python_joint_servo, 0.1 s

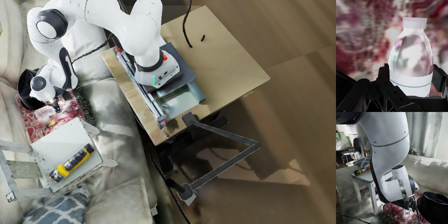R joints -45 78 14 -89 -87 163 41, 522 -255 75, 9 -18 -98, 2 98 -18, 59. Camera 243 591 1358, -20 -34 -92, -86 51 0
arm.servo_j([-0.780, 1.365, 0.242, -1.550, -1.517, 2.853, 0.718])
arm.gripper.move(0.059)

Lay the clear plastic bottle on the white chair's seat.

arm.servo_j([-0.778, 1.222, 0.259, -1.705, -1.524, 2.845, 0.767])
arm.gripper.move(0.018)
